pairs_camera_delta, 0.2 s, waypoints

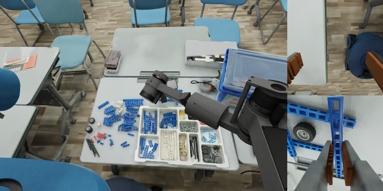R 97 -7 837, 13 20 97, -97 22 9, 8. L -591 80 623, 9 56 82, 100 -4 -8, 68. Camera 749, -7 -54 -84

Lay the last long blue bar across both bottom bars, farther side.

R: position x=+17 y=+6 z=+8 rotation rx=+0.9 ry=+7.9 rz=+11.5 grip=-5 | L: position x=+0 y=+0 z=+0 rotation rx=-0.1 ry=+0.0 rz=+0.0
